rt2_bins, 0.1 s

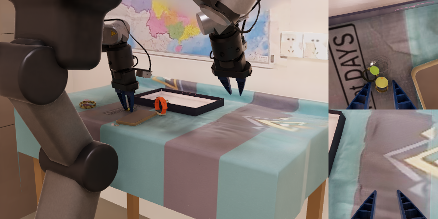R 400 -298 112, 52 9 -85, 18 -98 0, 28. L 314 87 13, 17 -3 -98, -17 -99 0, 28. Camera -741 -905 398, 76 60 -26, 62 -79 0

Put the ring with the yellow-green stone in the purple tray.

0 128 128 128 128 128 128 184 128 128 128 128 128 128 225
